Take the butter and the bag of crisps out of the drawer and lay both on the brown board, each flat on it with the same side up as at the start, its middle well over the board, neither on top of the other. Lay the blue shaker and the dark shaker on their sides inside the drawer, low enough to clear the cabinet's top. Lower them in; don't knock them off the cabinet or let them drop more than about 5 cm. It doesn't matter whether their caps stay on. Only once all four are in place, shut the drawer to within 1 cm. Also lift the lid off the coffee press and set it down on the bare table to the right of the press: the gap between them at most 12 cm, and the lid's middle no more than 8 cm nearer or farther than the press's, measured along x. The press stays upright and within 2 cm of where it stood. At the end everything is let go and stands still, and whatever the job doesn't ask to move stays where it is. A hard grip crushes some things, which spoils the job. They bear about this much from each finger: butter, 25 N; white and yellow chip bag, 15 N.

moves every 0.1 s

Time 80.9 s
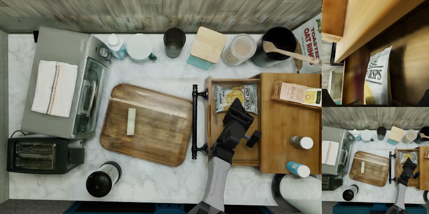C588 R578746263556545570498585447054

R504486501503501498500
R503490500
R503493499
R502493498
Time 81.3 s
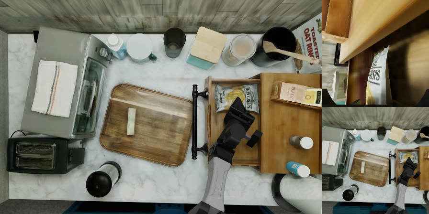C588 R578744264556543571499586449054

R502494498
R501495498
R501495498
R500495498
R500496499
R499498499
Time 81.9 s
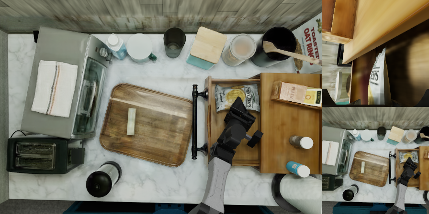C588 R578742264557542571499586450054

R500502498
R500505498
R500505498
R499504499
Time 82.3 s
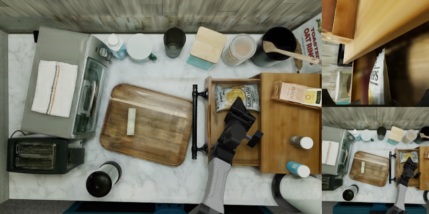C588 R578742264556542571499586449054

R500504499
R500503499
R501502499
R500502499
R500502500
R500503500500500500495
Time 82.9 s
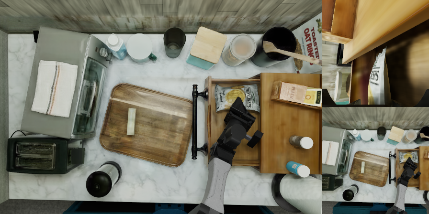C588 R578742264556543571499586449054

R501503499501500500495
R500504500501500500495
R499505500502500500495
R499505500502500500495
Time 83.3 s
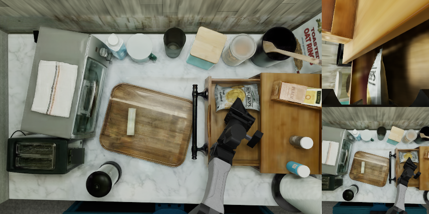C588 R578742264556542571499586449042

R500506500502500500495
R499507500502500500495
R499508500502500500495
R499509500501500500495
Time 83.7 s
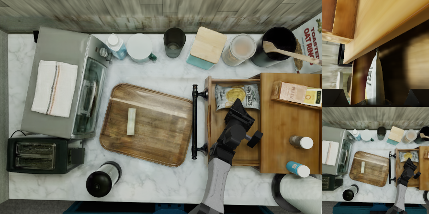C588 R578742264557541571500587450033

R499510500501500500495
R499510500501500500495
R499510500501500501495
R500510499501500501495
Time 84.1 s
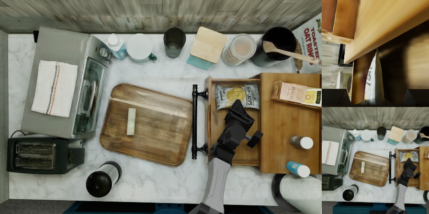C588 R578742264557541571500587450029

R499510499501500501495
R499511499500500501495
R498510500500500501495
R499510500499500501495
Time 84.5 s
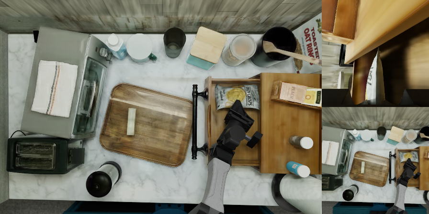C588 R578742264557540572500588452026

R499510500499500501495
R500510500499500501495
R500510499
R500509499498499501507
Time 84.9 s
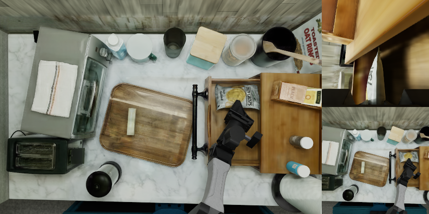C588 R578742264557539572500588452024

R499509500
R498509500
R499509500
R499508500
R499508499
R499508499
R499508499
R499508500
R498508500
R498508500
R499508499
R499508499
R499508499
R499508499
R499503495501503507500
R498498490503506513500
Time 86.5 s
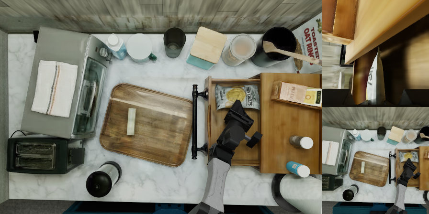C588 R578742264557539572498588453024

R497492485506509518500
R497487481507511522500
R495480479506511524500
R494474478506512525500
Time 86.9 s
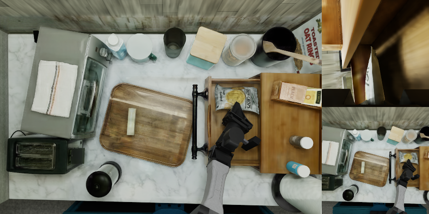C588 R577741262556544570479590461024

R488472478504511526500
R482470479504510527500
R476460481502508522500
R472451482500505517500
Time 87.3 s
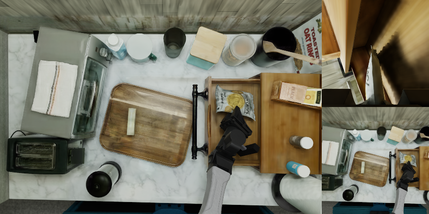C588 R574736257552554566456584467024

R476439483499502508500
R479428486500500501500
R485417489502499495500
R492428491504500494500
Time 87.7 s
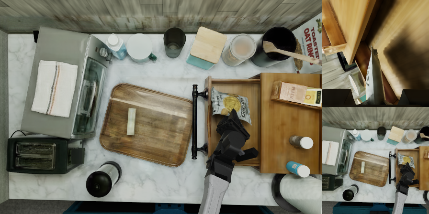C588 R568725254549558565452580464024

R492426489504499492500
R494444490503500493500
R496456491502500495500
R497461493503500495500
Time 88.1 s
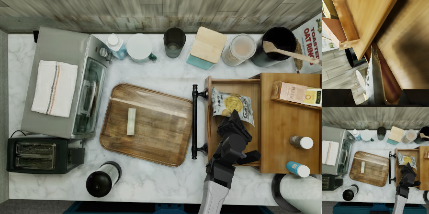C588 R566718253550557565455581463023

R498463493503500496500
R498461494504500496500
R499460495505500496500
R499461497506500496500
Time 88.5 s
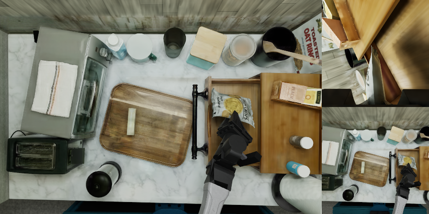C588 R566715252551557564455581463023

R499468498505500496500
R499483499503500498500
hold
R500510500
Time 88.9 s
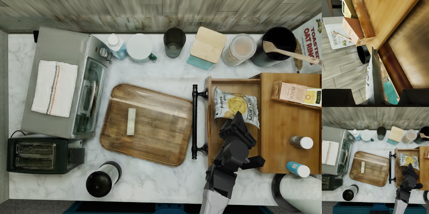C588 R566705252553551567458585468023

R500512500
R500512500
R500511501
R500511501
R500511500
R500510500
R500510500
R500509500
R500507500
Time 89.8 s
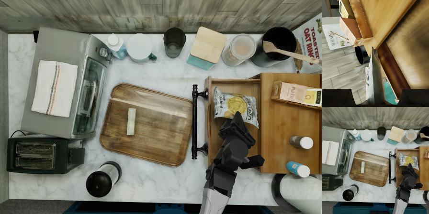C588 R566707252553553567458584467023

R500504500
hold
hold
R500498500
R500498500
hold
R500498500
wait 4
R485499498501499498500
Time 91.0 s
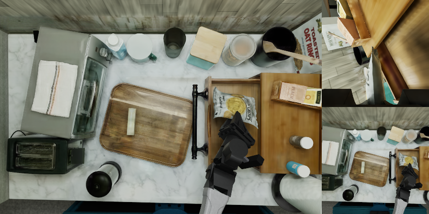C588 R566708252552554566458584466023

R470499495501497496500
R457497492502495494500
R465483495505496493500
R470468496509497491500
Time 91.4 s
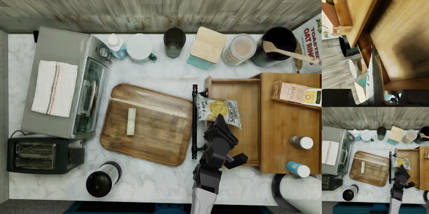C588 R552717249547558566461581457023

R472464497511499489500
R467469493510499489500
R473474495508499491500
R471476495508498491500
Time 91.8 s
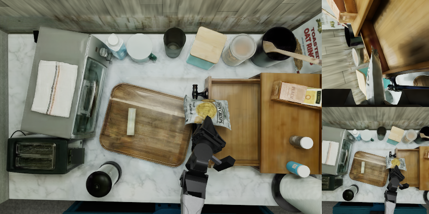C588 R540715248548552571468585458023

R472476494508499491500
R467477491508499491500
R473476494508499492500
R472477495508499492500
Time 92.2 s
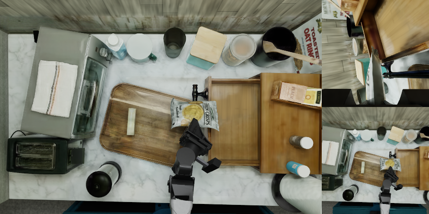C588 R528716245547549574476587458023

R472481495508499491500
R468484493507499491500
R474484494507499492500
R477489496507499492500
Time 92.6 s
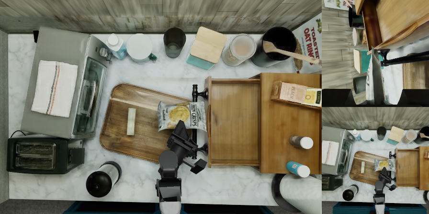C588 R517718243546545576484589457023

R479494496508499491500
R476501496507499490500
R481497498507499492500
R484502502507499492500
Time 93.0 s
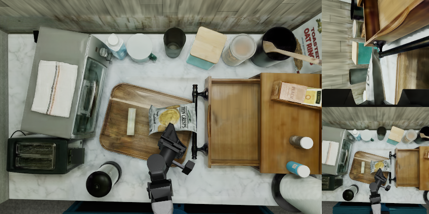C588 R509723241546542579492590457023

R489511504506500492500
R488525504504500491500
R490523503503500492500
R489521503503499493500
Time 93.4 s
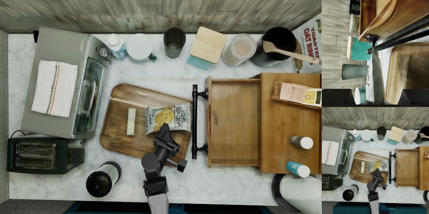C588 R504734240546539580501590456023

R491517505506499493500
R490520507506499493500
R491516506505499494500
R497518505503502498500
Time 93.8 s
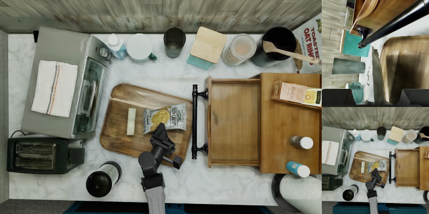C588 R501745240546537581508589454023

R504517505504505502500
R505511505504506503500
R506512503502506504500
R508510502501506504500
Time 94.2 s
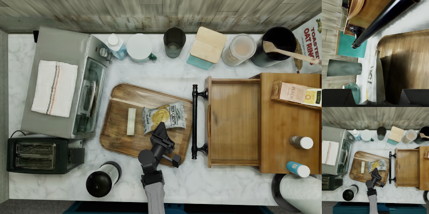C588 R501749241547537580504589455023

R507507501501505503500
R505506501500504502500
R504507500499503501514
R504509500499502500510
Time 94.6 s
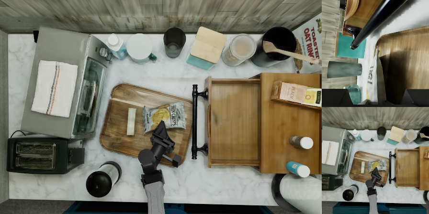C588 R501751241547538579502590456033

R504510496499502500515
R504508492500502500505
R504504488501502500507
R503499485502502500500
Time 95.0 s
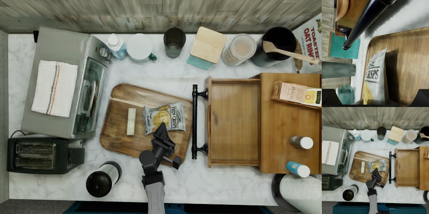C588 R502756237548541578502588452044

R502491481504503501500
R502485479505503501500
R501484481504502500500
R501471483504502501500
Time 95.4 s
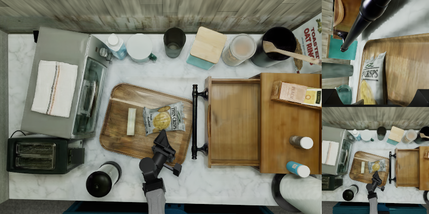C588 R502756230548541577502588452043

R502459484504502501500
R501462488504503501500
R502475494503503500500
R502496495
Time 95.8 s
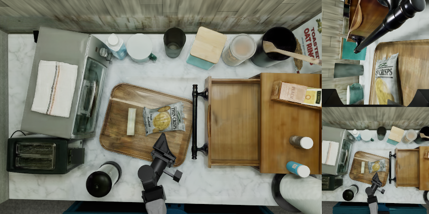C588 R502745228548537580500591458043

R503504496498502499500
R503501498
R502500498
R502500498
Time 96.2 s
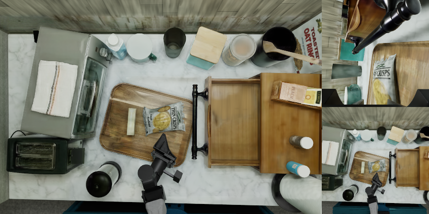C588 R502746227549538579501590456043

hold
hold
hold
hold
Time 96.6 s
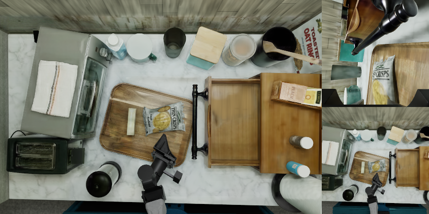C588 R503746227550538578500590456043

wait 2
R500498501
R500498501
R504475493496502494500
R508452486492503489500
R514431481489505484500
R521422481488506481500
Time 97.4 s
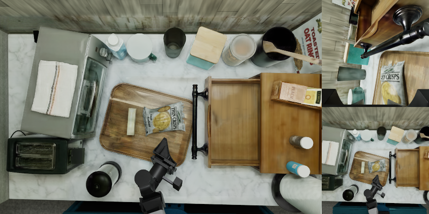C588 R504730224554536576505588454043

R537444475482507477500
R552470469476508473500
R557493471475507474509
R559499477478507477509
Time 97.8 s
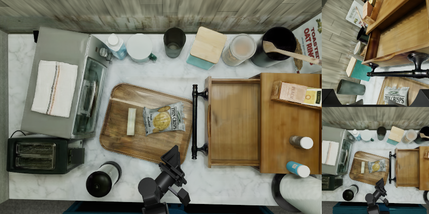C588 R515717218566534568518580443046

R552496483483505481506
R537495489488502486500
R536495491490501487500
R538494493492501487500
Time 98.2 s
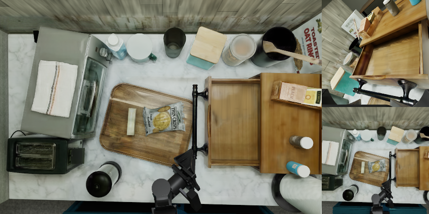C588 R531717212576532557526566429053

R544493493493501486500
R534492496495500489500
R532489498496499489508
R534487500496499488508
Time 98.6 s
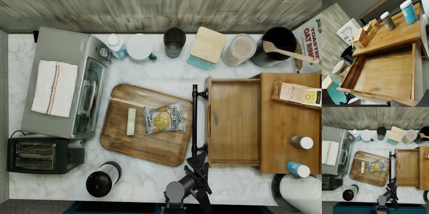C588 R543717209581527552530557423058

R542487497495500487506
R534489499496499489500
R533490500496498488504
R534492500495498488500
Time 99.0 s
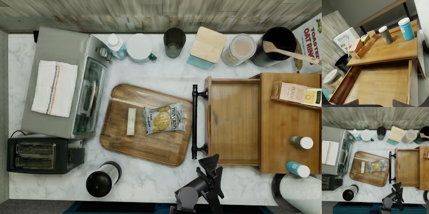C588 R555714206585521548533549420063

R542493498493499487500
R534495500494499489500
R534495500494498488500
R535496499493498488500
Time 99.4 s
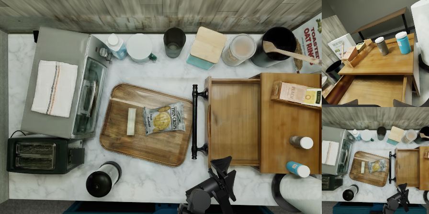C588 R566714204588516545535542416064

R543496496492499487500
R535496498493499489500
R534496499493498489506
R536496499493497488506
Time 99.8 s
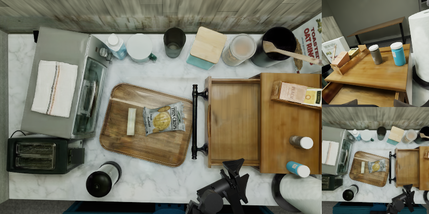C588 R579714201591511541536530412068

R544497495492498487500
R536495496493498489500
R534494498493497489500
R536492499493496488500
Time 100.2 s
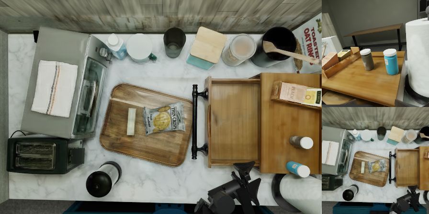C588 R590717198592508539537519409070

R543493496493497488500
R538490498494497489500
R532486501495496489500
R528483504497496489500
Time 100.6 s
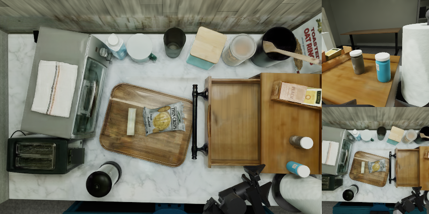C588 R601719195592506538538510408070

R527485503497497489500
R525489501497498491500
R521490501497498492500
R519489501498498493500
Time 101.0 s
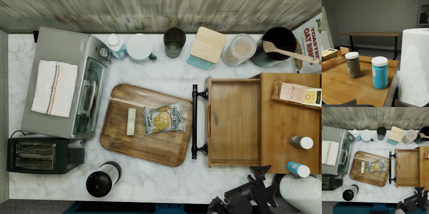C588 R606719194592503538538504408070

R518487502499498493500
R517488502499498493500
R517489502499498493500
R516491501499498494500
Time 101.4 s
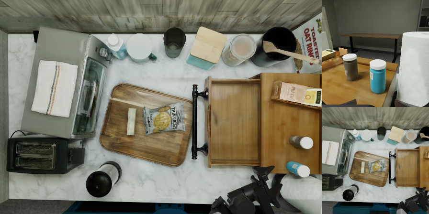C588 R609719193592501539539501408070

R515491501499498495500
R512490502500499495500
R510489503500499495500
R508490504501499496500
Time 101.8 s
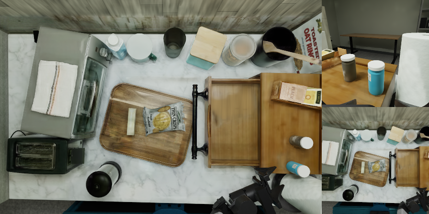C588 R610719193592501539539500408070

R508491504501499496500
R508491504501499496500
R507492502501499497500
R504494500
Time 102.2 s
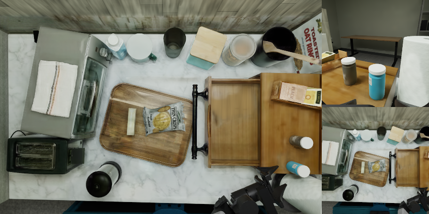C588 R612717193592498540540500408070

R502497500
hold
hold
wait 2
R511505505499506500500
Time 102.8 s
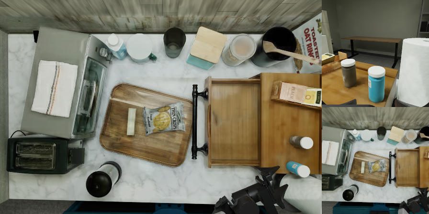C588 R613717193592497540540500408070

R522508511499513500500
R533510514500516500500
R536510512500516501500
R523506504500512501500
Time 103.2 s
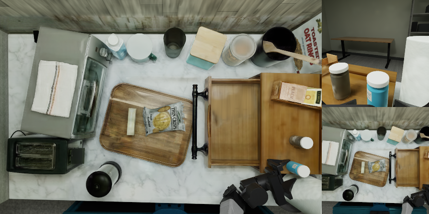C588 R623719199595496530530499405070

R520502500499509501500
R518503499498506502500
R518506501498504502500
R514511499497502504500
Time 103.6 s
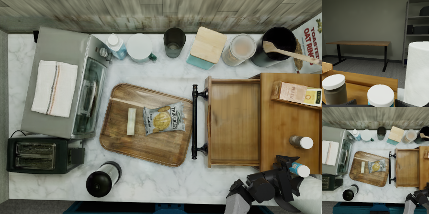C588 R629716202597493525525501403070

R508514495497502504500
R504513494497502504500
R501511497497501504500
R500509498497501503500
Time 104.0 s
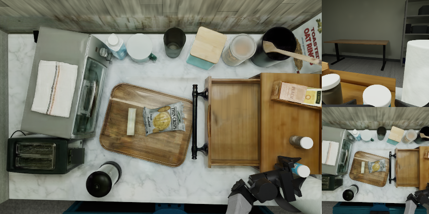C588 R631717201597494524524500403070

R500509498498501503493
R500509498498501503493
R500508498498501503487
R500506498498501502487
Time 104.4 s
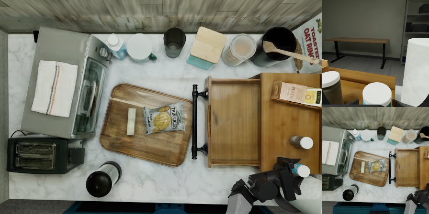C588 R631719201597496524524499403052

R500504499499501501487
R500502500500501501487
R500501500500500500487
R500499500500500500487
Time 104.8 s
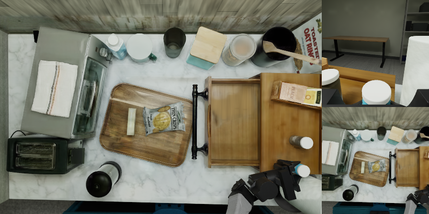C588 R631720201597498524524498403040

R500499500501500500487
R500499500501500500493
R500499500501500500493
R500484500500500500493
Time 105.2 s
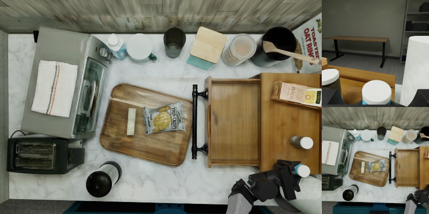C588 R631720201597498524524498403040

R500469500
R500470499
R498471498
R497471497503500496490
